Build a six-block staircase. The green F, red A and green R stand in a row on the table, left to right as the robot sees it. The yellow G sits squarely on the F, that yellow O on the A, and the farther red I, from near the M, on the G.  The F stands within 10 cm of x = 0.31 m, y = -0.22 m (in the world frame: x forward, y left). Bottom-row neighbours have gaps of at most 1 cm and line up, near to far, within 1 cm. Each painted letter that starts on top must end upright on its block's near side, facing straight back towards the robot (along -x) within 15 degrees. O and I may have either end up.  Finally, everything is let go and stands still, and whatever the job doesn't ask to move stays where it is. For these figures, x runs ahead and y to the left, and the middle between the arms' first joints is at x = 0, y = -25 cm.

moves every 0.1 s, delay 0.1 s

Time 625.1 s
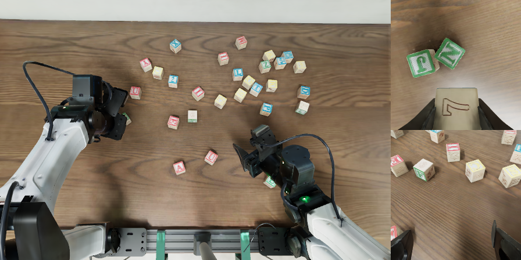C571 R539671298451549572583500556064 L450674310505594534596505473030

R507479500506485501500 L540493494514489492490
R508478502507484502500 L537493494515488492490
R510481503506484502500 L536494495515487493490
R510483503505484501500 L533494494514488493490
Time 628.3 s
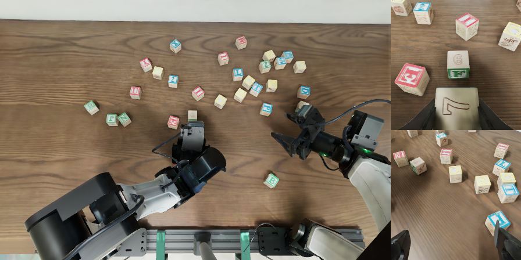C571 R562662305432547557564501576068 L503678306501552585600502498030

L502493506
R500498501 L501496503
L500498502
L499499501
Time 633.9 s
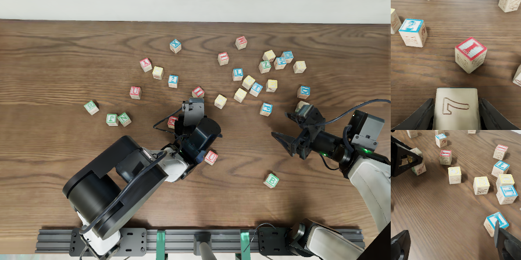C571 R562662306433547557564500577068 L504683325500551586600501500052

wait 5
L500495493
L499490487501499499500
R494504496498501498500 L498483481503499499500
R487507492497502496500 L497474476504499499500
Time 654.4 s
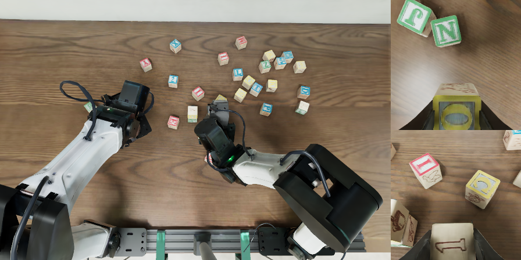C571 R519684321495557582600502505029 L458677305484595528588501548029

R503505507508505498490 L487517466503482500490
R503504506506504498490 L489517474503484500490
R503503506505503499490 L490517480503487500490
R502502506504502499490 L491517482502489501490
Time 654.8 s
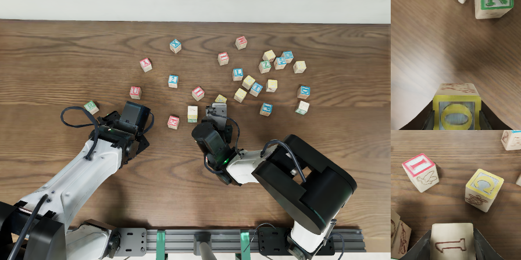C571 R518688323498552585600502502029 L456683296479594525579501561029

R502500506503502499490 L492515483502491501490
R502497506503502499490 L493511487502493501490
R501495507504502500490 L494511489501495501490
R500494507504502500490 L495510492501496501490
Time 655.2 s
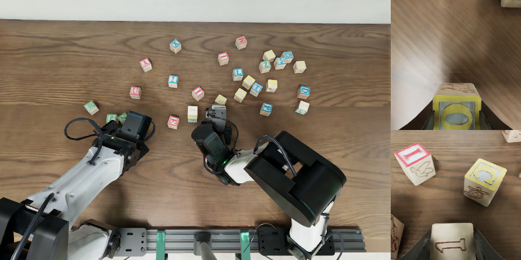C571 R519691323498553585600501501029 L454687292477594524574500568029

R500495507503502500490 L495512492501497501490
R500496506503502499490 L495513490500497501490
R500497506503501499490 L495512490499498501490
R500497506 L495511492
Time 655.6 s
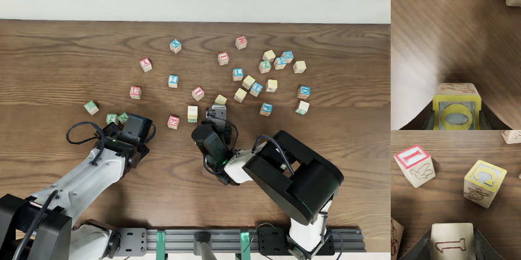C571 R519691324499552586600501500029 L455689292478594525572498570029

R500497505 L495511493498499502490
R500497505 L495509492498499502490
R500497504 L495507492
R499497504 L495504494
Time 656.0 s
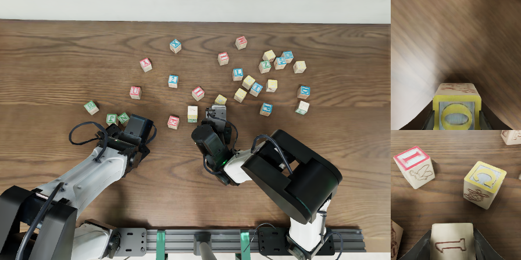C571 R519691324499551586600501500029 L454691292477594524571500570029

R500497504 L495504494
R500497505 L495504494
R500497504 L495504494
R500497504 L495504493
R500497504 L496503494
R500497504 L497501496
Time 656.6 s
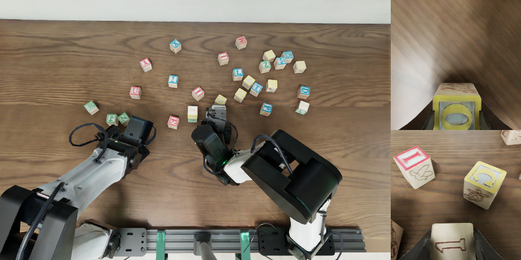C571 R519691324499551586600501500029 L454692291476594523571500570029

R499497504 L498500498
R500497504 L498500498
R500497504 L498500498
R499497504 L498500498
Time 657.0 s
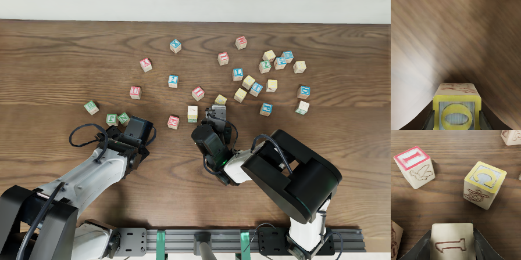C571 R519691324499551586600501500029 L454692291476594523571501570029

R499497504 L498500498
R499497504
R499497504
R499497504
R499497504
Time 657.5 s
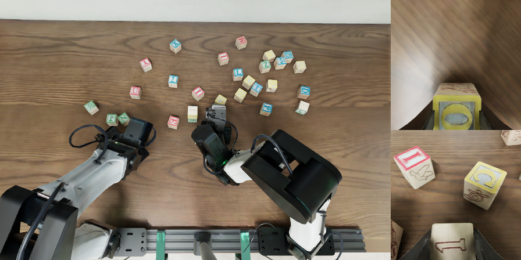C571 R519691324499551586600501500029 L453693290475594523571501570029

R499497503
R499497503
R499497503
R499497502
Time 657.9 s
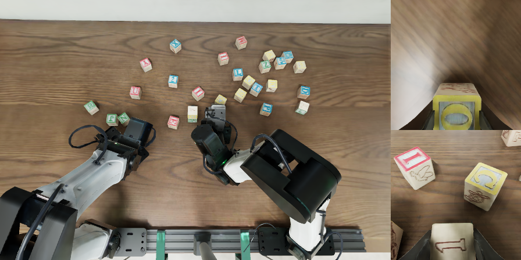C571 R519691324499550586600500501029 L453693290476594523571501570029

R499497502
R499497502
R499497501
R498491503
R498484504502501502490
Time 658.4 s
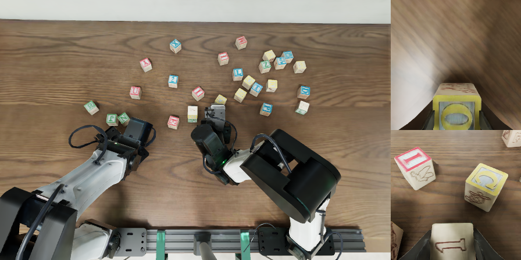C571 R519691324499550586600500501029 L453692290476594524571501570029

R497484505502501502490
R498484506502500503490
R498487506502500503490
R498490505502500503490
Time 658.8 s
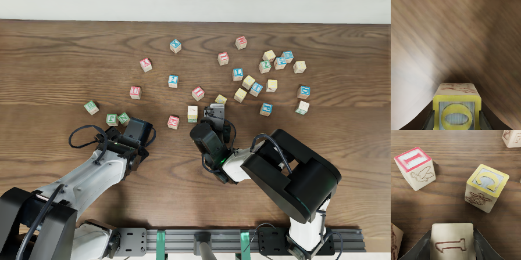C571 R518691325500551586600499501029 L453692290476594524571501570029

R498493506502500502490
R499496506
R499497506
R499499505
R499498504
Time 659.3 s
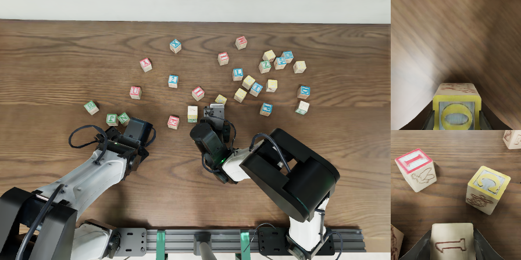C571 R518691325500550586600499501029 L453692290476594524571501570029

R500498503
R500498503
R500498503
R500498503
R501498503
R500498503
R500498502
R500498502
R500498502
R500498502
R500498502
R500498502
R500498502
R500498502
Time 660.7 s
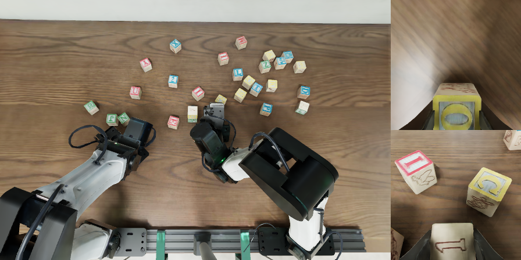C571 R518691326500550587600499501029 L453692290476594524571501570029

R500498501
hold
hold
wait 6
R499499500500501501526 L500500500500500500515
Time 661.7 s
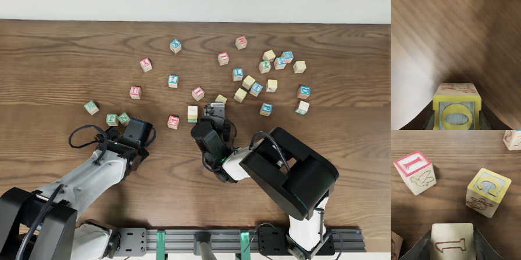C571 R518691326500550587600500501029 L453692290476594524571501570029

R499499500500501501526 L501500500500500500515
R499499500500500500517 L500500500500500500511
hold
hold
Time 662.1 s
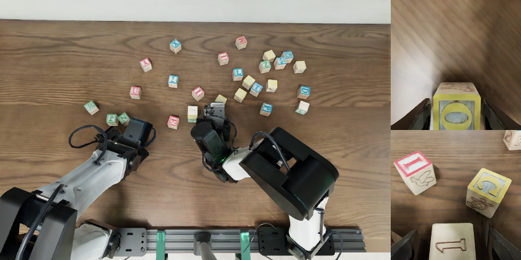C571 R518691326499550587600500501054 L453692290476594524571501570042

hold
L501497502500502498506
L501493504500505496506
R500494494 L502490506498511494517
R501489488501501500500 L503489508496516494514
R502481484503501501500 L504491507492522493520
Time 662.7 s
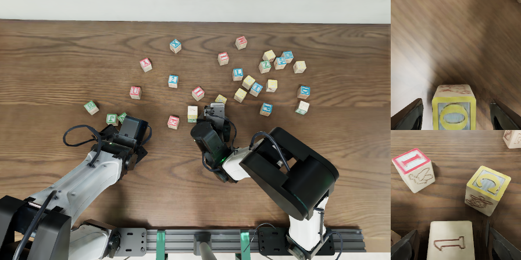C571 R519692326500551586600499501054 L453691291480595525574498568058

R503475480504502502500 L505493505490526493514
R507476485502501500505 L506496503489528493511
R510476491500500500505 L507499501488530493505
R510475508497497500500 L506503500487529494500
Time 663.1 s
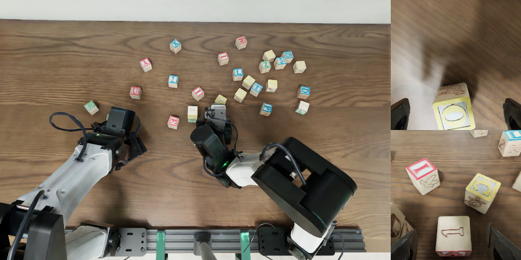C571 R518685322499550587600500501057 L453688292489598519586499551077

R508476522495495501500 L506504500487527494500
R504479527495494502500 L506504500490522495500
R498483532494491502500 L505503501491521495500
R499491534490489501500 L504502500490520496500
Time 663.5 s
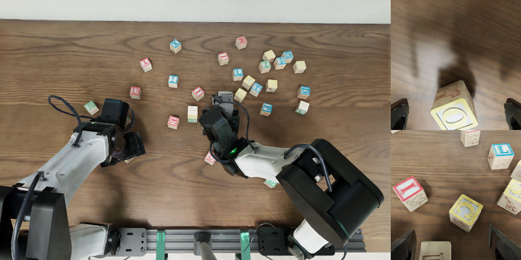C571 R523680328499556583600499502058 L453688292496600509595501531078

R502495536489489500500 L503502501490519496500
R502500538488488500500 L503502501490520496500
R501508536486487498500 L503502501490520496500
R500510530487487498500 L503503501491518497500
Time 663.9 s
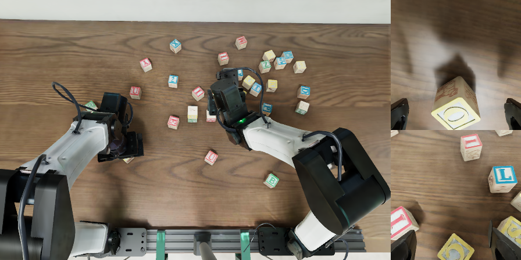C571 R526677341494566575600499508058 L453689292498600499599502513078

R500505532488487499500 L503503501490520497500
R501502535487487499500 L502503500489522498500
R499501527492490500500 L502503501492517498500
R499501527493490500500 L502503501491519499500
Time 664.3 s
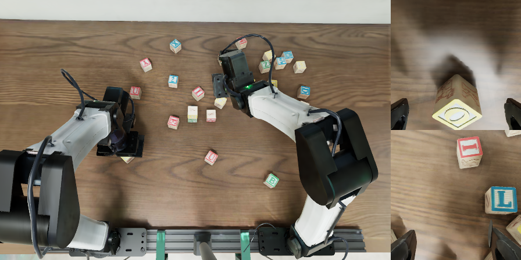C571 R530678352490577563599499517058 L453689292498599489600502495078

R500504526490490498500 L502502500489521500500
R499504521493492499500 L502503501491517500500
R501504523494492499500 L502503501491519501500
R501506520493492499500 L501503500490520502500
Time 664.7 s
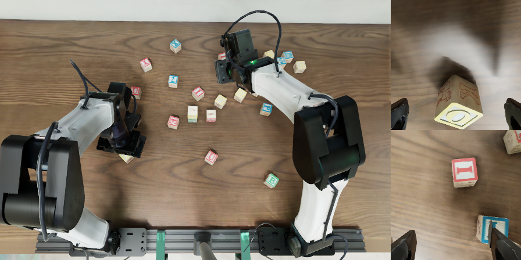C571 R531678360488583555597499523058 L453689292496598481598500479078

R499507519495493500500 L501504501491517502500
R500509516496495500500 L500504500491518503500
R499510513496495499500 L500503500491519503500
R498510512497495500500 L501504500491518503500
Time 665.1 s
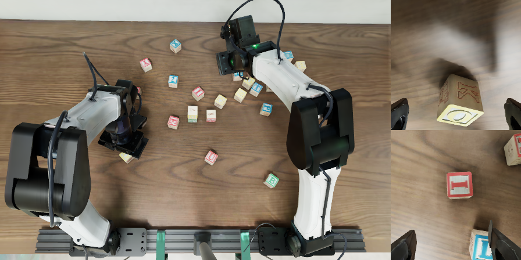C571 R532678366486586550596499527058 L453689292489596474593500463078

R498510510498496500500 L500505500490520504494
R498509509 L499506500489522506494
R498509506 L499506500491518504500
R498508503 L499508499492518505491
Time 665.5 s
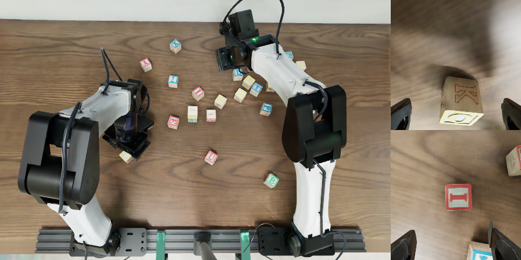C571 R531678370486586549596499529058 L454689292480593469585501447073

R500509500 L498508497491518506491
R500508500 L499508496491516506500
R500509500 L498507496493513506500
R500509500 L498506497494510505500
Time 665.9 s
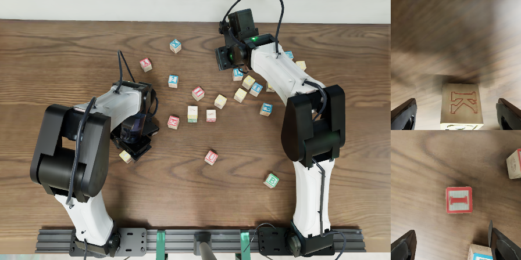C571 R531678370485586549595499530058 L453691291470590467576501435065

R500509500 L499505497495507504500
R500509500 L499505497495505503500
R500509500 L500503497496504502500
R500507499 L500503498496503501500
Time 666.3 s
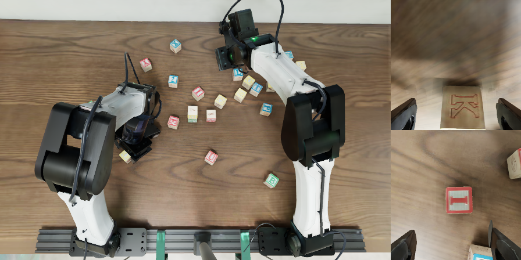C571 R531679371485586548595499530058 L453692291465588467572503431065

R499504499 L501503497496503500500
L501503497496502500500
L501503497496502500500
L501503497497502501500
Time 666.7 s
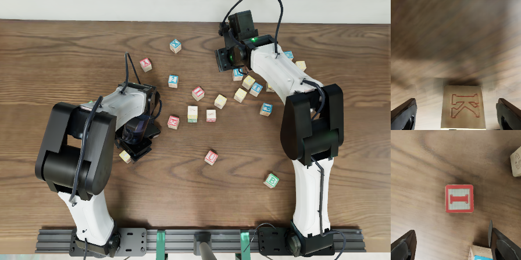C571 R531681370485587547595500531058 L453692291465588468572503430065

L501503497496502501500
L501503497496502500500
L501504497497502500500
L501504498497502500500
L501504497497502500500
L501504497497502500500
L501503497497502500500
L501503497497502500500
L501504497497502500500
L501504498497502500500
L501504497497502500500
L501504497497502500500
L501503497497502500500
L501503497497502500500
L501504497497502500500
L501504497497502500500
L501504497497502500500
L501504497497502500476
L501504497497502500477
L501503497497502501489
L501503498
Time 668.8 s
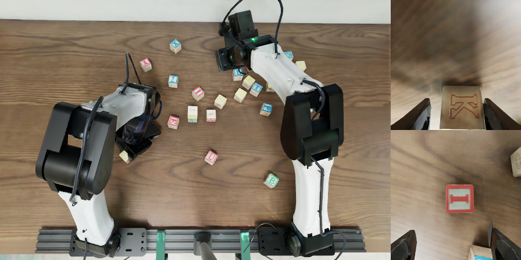C571 R531681370485587547595500531058 L453692291464587467571502429043

hold
hold
L499500500499500500471
L499500500499500500471
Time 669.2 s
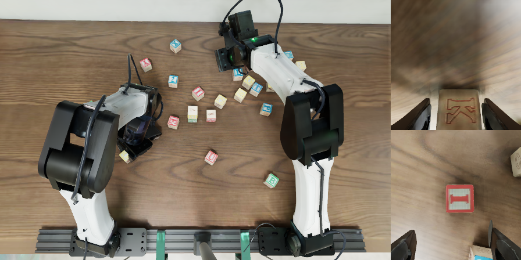C571 R531681370485587547595500531058 L453693291464587466570502429036

L500500500499500500485
L500500500499500500485
L500500500499500500485
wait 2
L500494501500499500490
L501489502501499499490
L505484503504497497490
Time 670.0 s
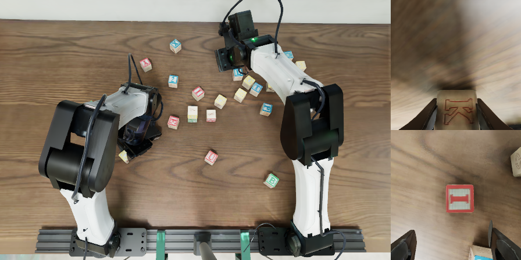C571 R531681370485587547595500531058 L453692290464586465570501429029

L510480504506495494490
L515476502510493491490
L519474500513491488490
L526476501516488486490
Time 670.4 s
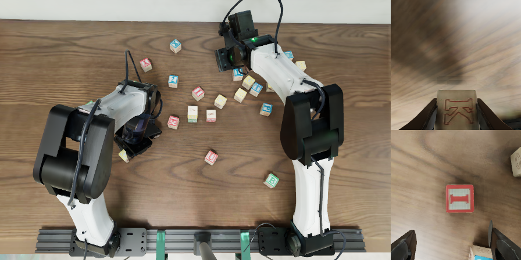C571 R531681370485587547595500531058 L454688291467589468571501430029

L531481499517487484490
L536488500518486483490
L538490499517485482490
L539493499517484483490
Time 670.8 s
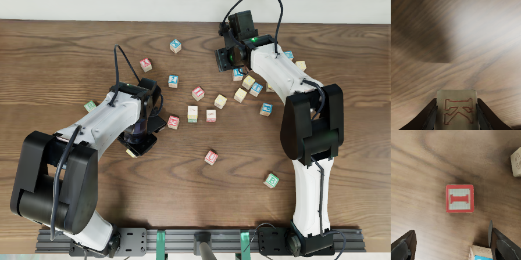C571 R531681370485587547595500531058 L464682293485598486579504438029

L539495499517484483490
L538496498517484484490
L537496498517483484490
L534495498518483486490
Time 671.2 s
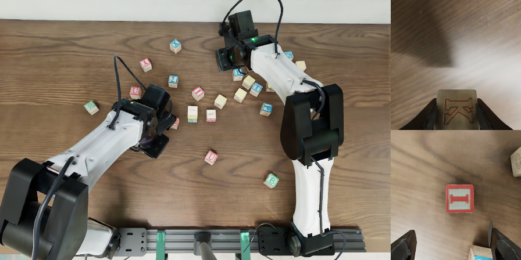C571 R531681370485587547595500531058 L476682295501600508586504448029

L532495499518483487490
L530493499518482488490
L528493500519482489490
L525491502520481490490
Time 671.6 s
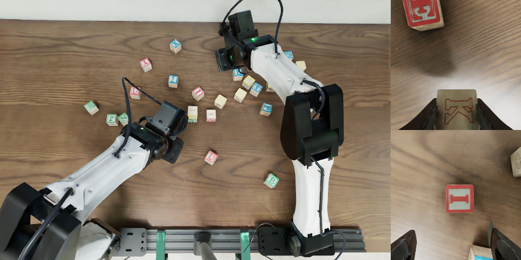C571 R531681370485587547595500531058 L488681296512595528590501457029

L523490503520480491490
L520493504520480493490
L518496504520480495490
L517495505521480496490
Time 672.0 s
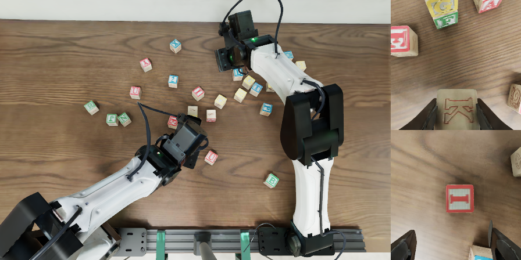C571 R531681370485587547595500531058 L500679297516585550595500468029

L515496506521479497490
L514495508523479497490
L514492510525480497490
L512488514522482497490
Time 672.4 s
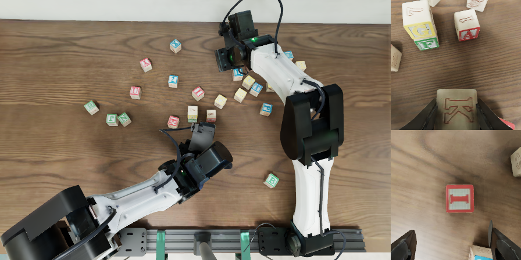C571 R531681370485587547595500531058 L510679298512571569598502481029

L510484517519484496490
L511479519517487494490
L511481515514490494490
L506486510510493496490
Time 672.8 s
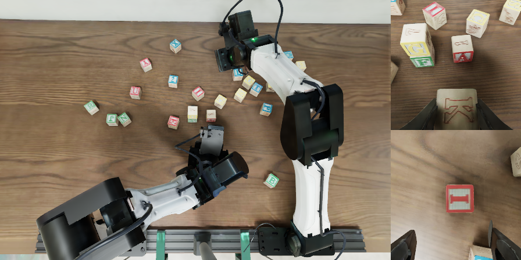C571 R531681370485587547595500531058 L515677301504558581600503493029

L504489510508494497490
L503491511507495498490
L504492512507495498490
L504493512507496498490
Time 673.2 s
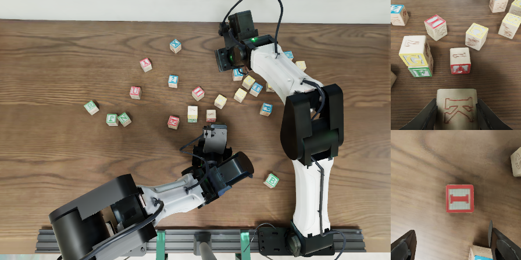C571 R531681370485587547595500531058 L517676304502553585600502497029

L502493509505496498490
L500493509504497499490
L500492510504498498490
L500493509503498498490
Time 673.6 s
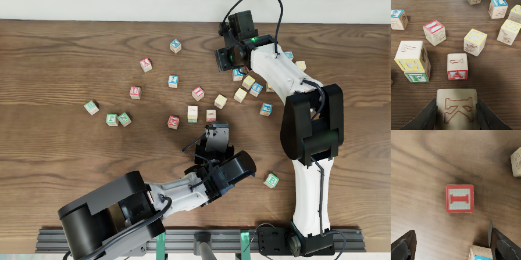C571 R531681370485587547595500531058 L518676305501551586600501498029

L499494507502498499490
L498494506502498499490
L497494506502498499490
L497495506502498499490
